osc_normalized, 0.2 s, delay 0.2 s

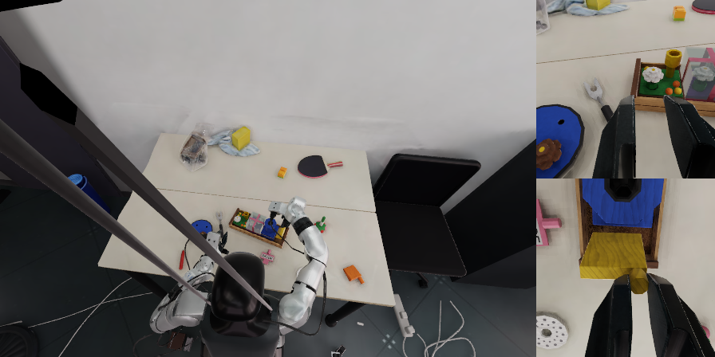R 360 -116 111, 5 17 -98, 96 -30 -1, 12. L 297 132 106, 95 -18 -26, -19 -98 0, 21. Camera -119 -57 1012, 62 3 -79, 8 -100 3

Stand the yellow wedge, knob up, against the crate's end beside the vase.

[0.001, -0.003, 0.003, 0.000, 0.000, 0.000, 1.00, 0.000, 0.000, 0.000, 0.000, 0.000, 0.000, 0.50]
